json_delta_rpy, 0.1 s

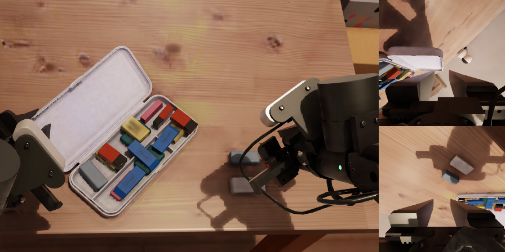R 265 -223 94, 51 20 -84, -54 83 -14, 31. L 290 96 92, 84 -29 -45, 53 57 63, 24. Camera -22 4 696, 45 -16 -88, -6 -99 15

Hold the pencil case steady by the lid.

{"right": {"position": {"x": 1.2, "y": 2.5, "z": -4.0}, "rotation": {"roll": -1.0, "pitch": 1.9, "yaw": 0.9}}, "left": {"position": {"x": 0.8, "y": -0.5, "z": -0.1}, "rotation": {"roll": 0.1, "pitch": -0.1, "yaw": 0.3}}}
